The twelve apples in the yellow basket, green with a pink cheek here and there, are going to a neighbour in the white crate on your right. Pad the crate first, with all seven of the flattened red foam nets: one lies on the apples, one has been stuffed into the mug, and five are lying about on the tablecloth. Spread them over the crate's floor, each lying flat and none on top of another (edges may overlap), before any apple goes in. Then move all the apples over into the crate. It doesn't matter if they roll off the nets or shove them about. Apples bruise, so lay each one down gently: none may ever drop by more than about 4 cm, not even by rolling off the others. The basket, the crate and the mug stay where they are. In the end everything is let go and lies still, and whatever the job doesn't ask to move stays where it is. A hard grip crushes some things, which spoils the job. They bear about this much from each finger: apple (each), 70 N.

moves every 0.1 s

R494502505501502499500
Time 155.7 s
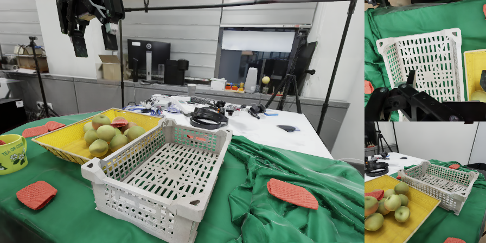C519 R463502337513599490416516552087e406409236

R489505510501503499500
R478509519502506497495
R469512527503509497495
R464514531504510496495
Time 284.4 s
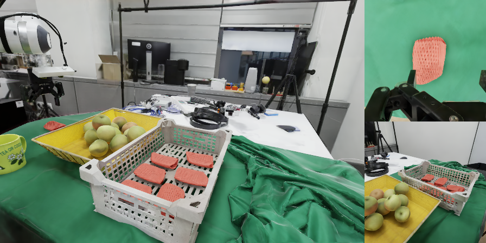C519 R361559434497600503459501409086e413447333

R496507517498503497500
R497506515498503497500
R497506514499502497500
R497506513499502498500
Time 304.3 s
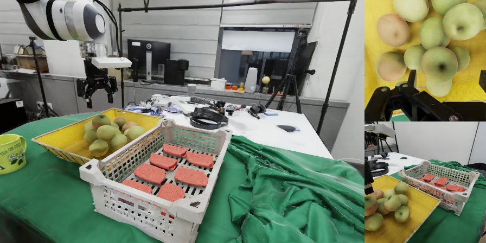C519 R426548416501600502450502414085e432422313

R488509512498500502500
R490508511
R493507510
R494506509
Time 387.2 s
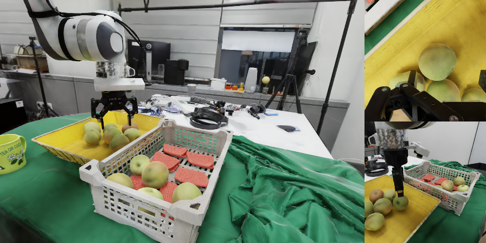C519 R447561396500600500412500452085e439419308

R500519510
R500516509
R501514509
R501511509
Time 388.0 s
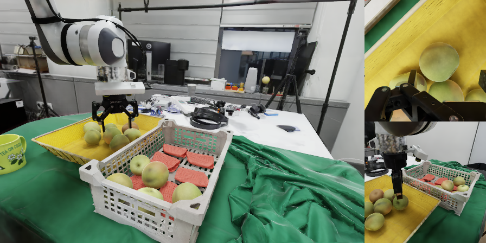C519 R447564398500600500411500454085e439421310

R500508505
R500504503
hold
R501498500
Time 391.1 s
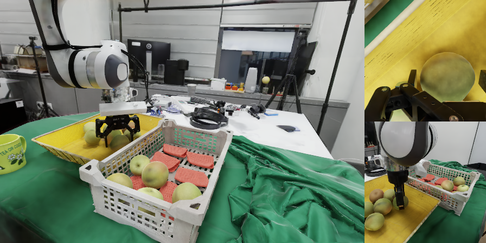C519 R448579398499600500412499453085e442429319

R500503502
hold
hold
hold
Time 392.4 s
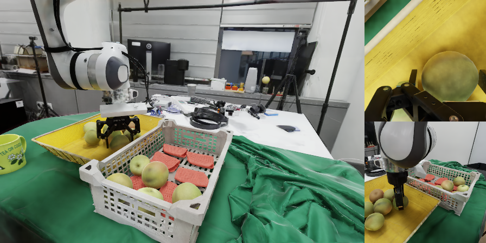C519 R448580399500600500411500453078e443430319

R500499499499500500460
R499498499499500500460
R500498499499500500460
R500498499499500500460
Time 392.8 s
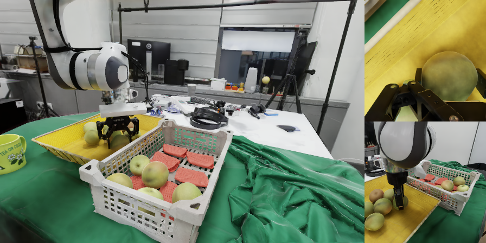C519 R448580399500600500412500453071e442430319

R500498499499500500460
R500498499
R500498499
hold
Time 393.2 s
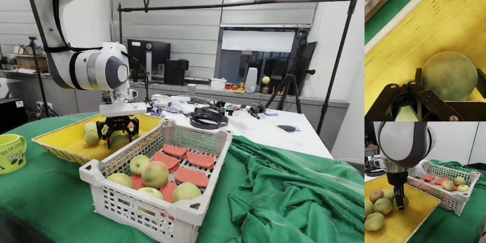C519 R448580398500600499412499453071e442430319

hold
R500485501
R500472501
R505452496501498500490
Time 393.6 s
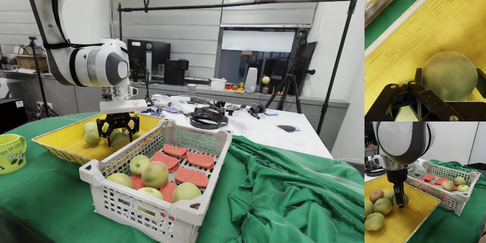C519 R449577399501600499412500453071e442428317

R510436491501495501490
R521432478501493502490
R532434466501491502490
R537451459501491502490
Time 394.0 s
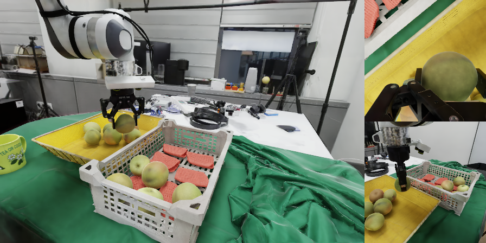C519 R456558395502600499414501449071e440419306

R536467458500491502490
R532480460500492503490
R520490471501493503490
R520495473501494503490
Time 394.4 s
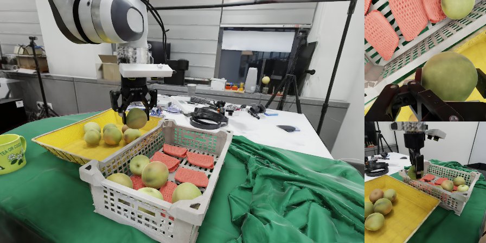C519 R468550385502600498417501444071e440413296

R522497473502494503490
R527497471502494503490
R523497476502495502490
R526497476502495502490
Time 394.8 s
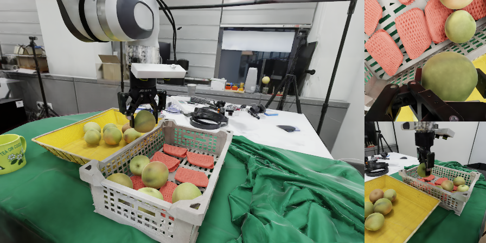C519 R476550377501600497420499441071e441411292

R528498475503494501490
R532499472503494501490
R526500477503495501490
R528502477503495501490
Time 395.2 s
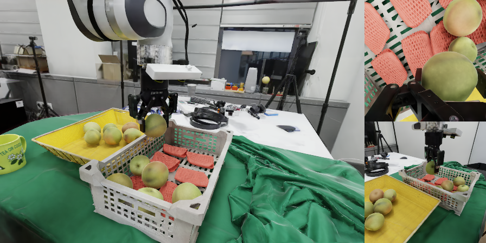C519 R485549369501600496422498438071e442410289

R529505477504495501490
R533507475504494501490
R527506481504495501490
R528511481504495501490
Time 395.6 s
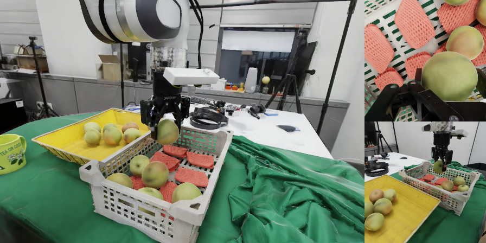C519 R494551361500600496424497435071e444410287

R528516482505494501490
R531522481505493500490
R531532482504492500490
R528539485504492501490
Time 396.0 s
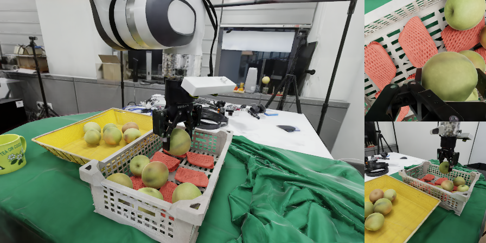C519 R501554354500600497427498432071e447411287

R522538490503493501490
R516538495503494500490
R511535499503495499490
R508530502503495499490
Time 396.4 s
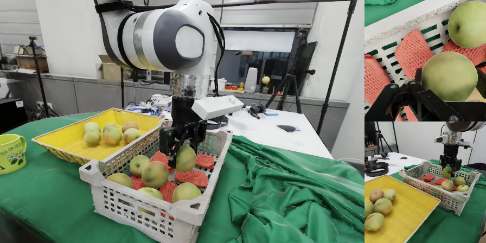C519 R505564350499600497430497429071e454414290

R506526502503495499490
R505523501503496499490
R505519501503497499490
R504518500503497499490
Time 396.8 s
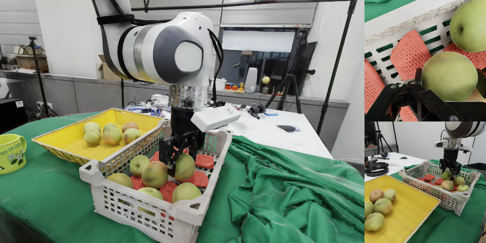C519 R505569349498600497431497428071e456417292

R504516500503497498490
R504516501503497498490
R504516501503497498490
R504515502503498499490
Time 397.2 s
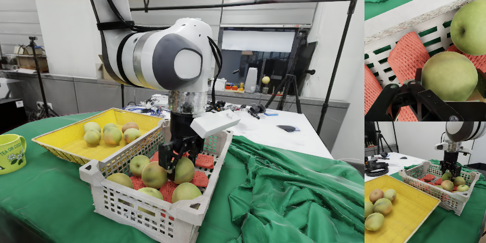C519 R504571349499600497431497428071e458418293

R504512502503498499490
R505510502503498499490
R505508503503498499490
R506507503503498498490
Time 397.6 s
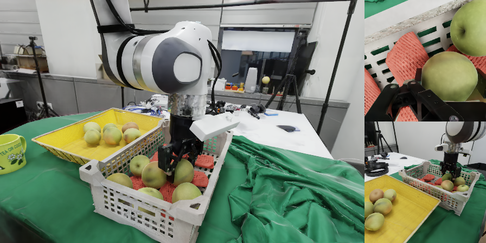C519 R504573349498600497431497428071e458418294

R506507503503498498490
R505507503503498499490
R504507501502498499490
R502505500
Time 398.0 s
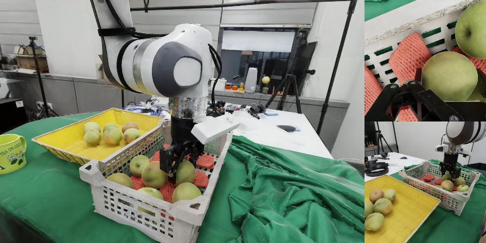C519 R505574349500600499432499427071e459419294

R501502500
hold
hold
hold
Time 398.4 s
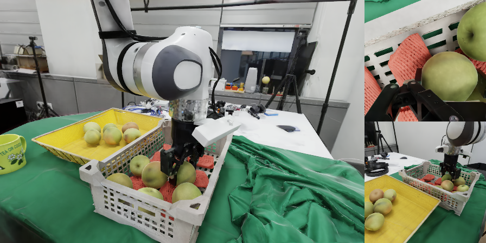C519 R506575349500600500432500426071e460420294

hold
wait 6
R500498500500500500514
R500499500500500500511
R500499500500500500511
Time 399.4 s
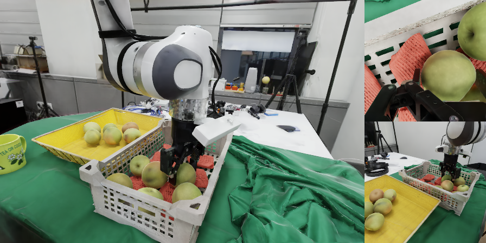C519 R506574349500600500432500426079e460419294

R499500499500500500506
hold
R498502498
R498502499
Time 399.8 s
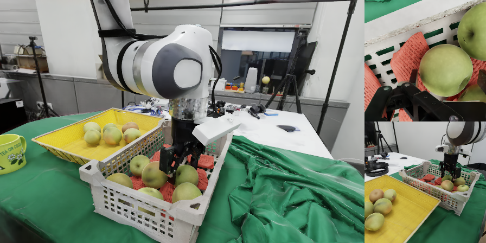C519 R506574349500600500433500426082e460419294

R499501499
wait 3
R500487500
R500474500
R486461511499499500500
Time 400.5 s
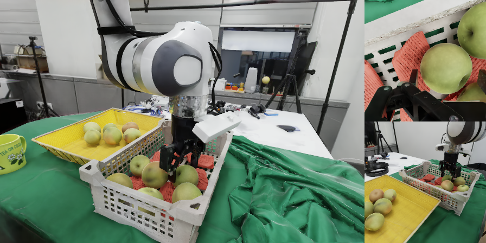C519 R506573350500600501433501426082e459419293

R471453520499498501500
R460458527499498501500
R455467529499499501500
R454476528499500502500
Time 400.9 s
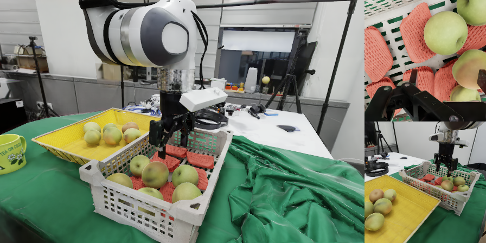C519 R497560358501600501436501423082e450413290

R464486520
R466490520499501502500
R466491522
R461491526499501502500
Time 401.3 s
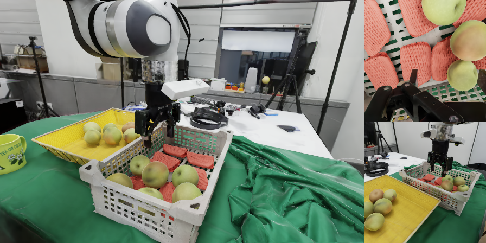C519 R487557365501600501438501422082e446411290

R467492523
R466492526
R466493528499501502500
R463493531
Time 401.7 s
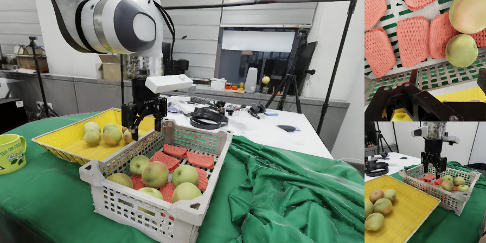C519 R477555371501600501439501421082e443411291

R469495527
R468497528499501501500
R467499530498500501500
R464501533
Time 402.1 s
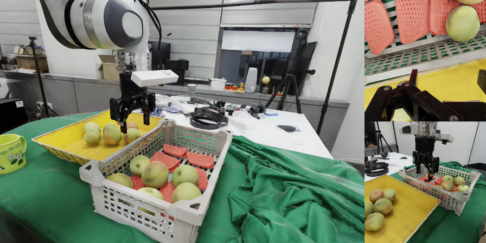C519 R467553378501600501440502420082e440411293

R470503529
R470505531498500502500
R469506532
R465506535498500501500
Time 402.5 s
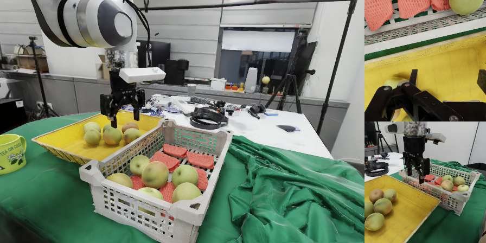C519 R458553385501600502442502419082e439412296

R471506530
R468506531498500501500
R467506533
R464506536498500501500
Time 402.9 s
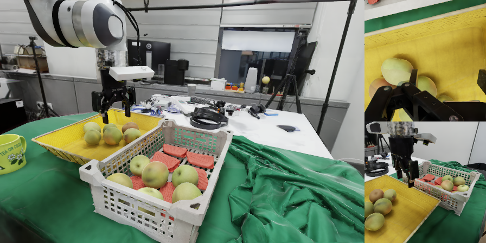C519 R449553393501600502443502418082e438414300

R470507531
R469509531
R468510532497500501500
R464511535
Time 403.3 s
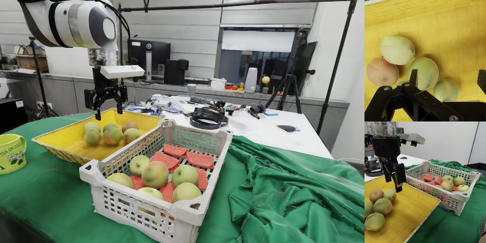C519 R439553400500600502445502416082e437417305

R469511531
R468513531498500501500
R467515532
R464517535497500500500
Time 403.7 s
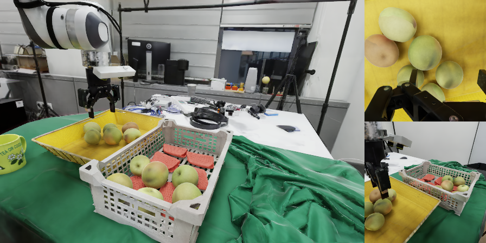C519 R430554408500600502447502415082e436420310

R469516530
R468519531497500500500
R471521530
R473522529498500500500
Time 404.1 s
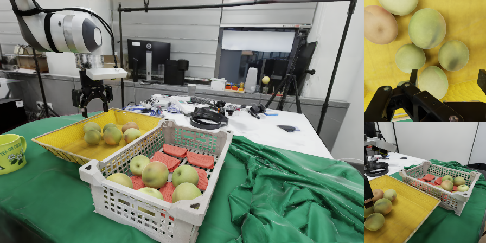C519 R421557415500600502448501414082e434425316

R475522527
R481519522
R485518518497501499500
R488517516497501499500
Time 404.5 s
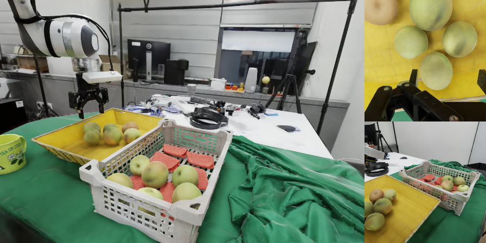C519 R415560420499600502450501414082e433430321

R490516514
R491515513
R492515511
R493515511498501498500
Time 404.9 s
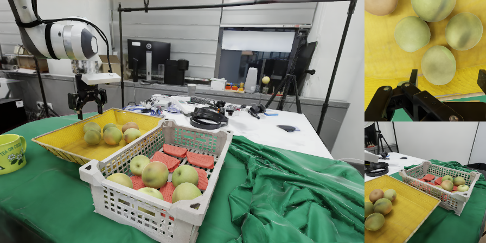C519 R412562423498600502450501413082e433432323

R493515510
R493514509
R495513507498501499500
R497511506498501499500
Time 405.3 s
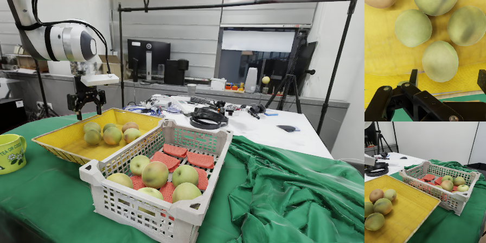C519 R410563424498600502451501413082e432434325

R499510505498502499500
R499510504498502498500
R499510504497502498500
R499510503497502498500
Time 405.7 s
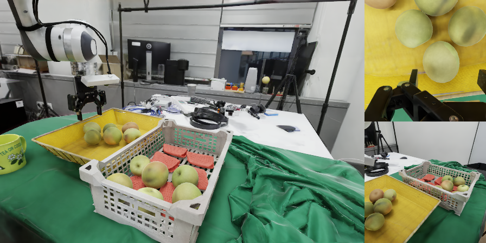C519 R411564424499600501450500413082e432435325

R498509504
R498506503
R499503502
hold
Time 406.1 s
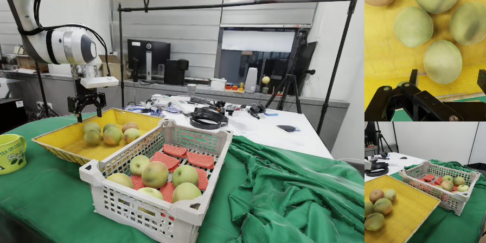C519 R410566425500600499449499414082e430437327

R501498500
R501498499
R501498498
R500499498
R500499498
R500499498
R500499498
R500499498
R500499498
R501507497
R501516496
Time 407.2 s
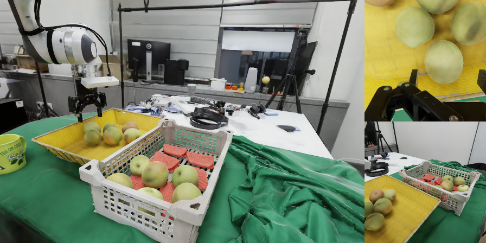C519 R410566425500600499449499414082e430437327

R501522497
R500526499
R499525502
R498521505
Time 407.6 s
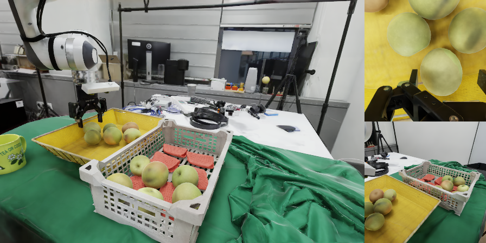C519 R411572423501600497449498414082e431439329

R497517506503500501500
R497515507503500501500
R497514507503500501500
R498514507503500501500
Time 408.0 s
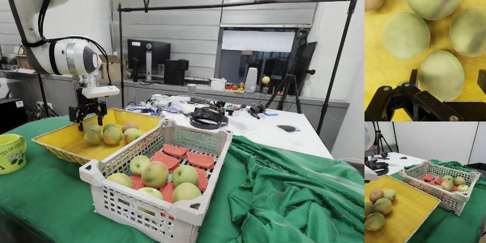C519 R411575423500600497449498414082e431441330

R498515508503500501500
R498513508
R498511508
R498508508
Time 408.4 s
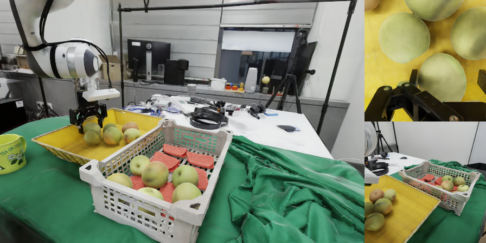C519 R411577422500600497449498414082e431442331

R498506509
R498505509
R498505509
R498505507
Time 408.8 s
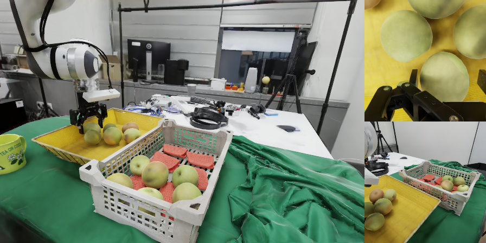C519 R410578424500600499449499414082e431443331

R498504505
R499502503
hold
hold
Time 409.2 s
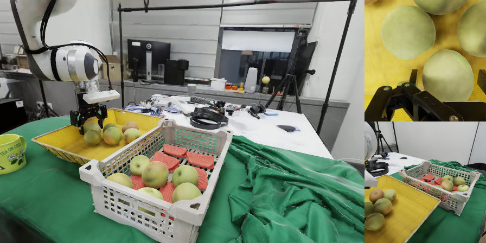C519 R410579425500600500449500414082e431444332

hold
hold
hold
hold
R500499499500500500460
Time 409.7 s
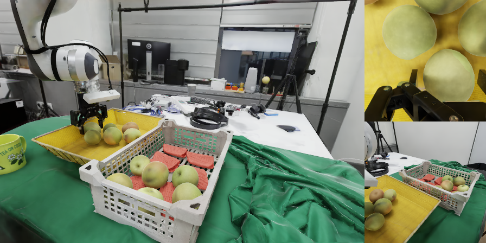C519 R410579425500600500449500414081e431444332

R500499499500500500460
R500499499500500500460
R500499499500500500460
R500500498499500500460
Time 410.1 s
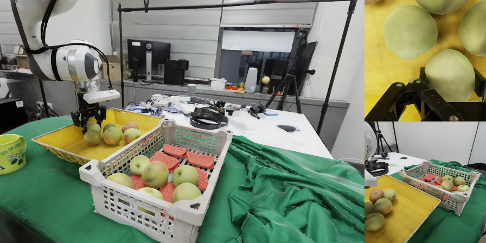C519 R410579425500600500449500414061e431444332

R500500498499500500460
R500500498499500500460
R500500498
R500500498
R500500498
R500500498
R500486498
R500473498
R514455491499497499490
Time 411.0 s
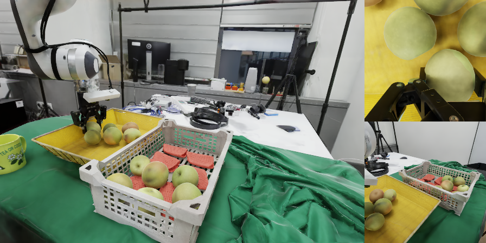C519 R411577425500600499449500414061e431442330

R527440484499495499490
R543436473499492499490
R554437464498490499490
R552450460498490500490
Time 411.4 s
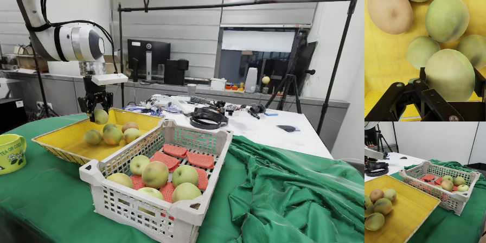C519 R423561421504600499454501411061e434432323

R545462460498491500490
R537471463498492501490
R523479470499493502490
R523483472499493502490
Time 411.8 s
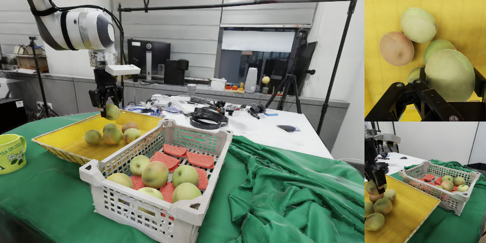C519 R437554413506600497460500408061e438425315

R526484473499493502490
R532484472499493502490
R526485477500494502490
R528486476500494502490
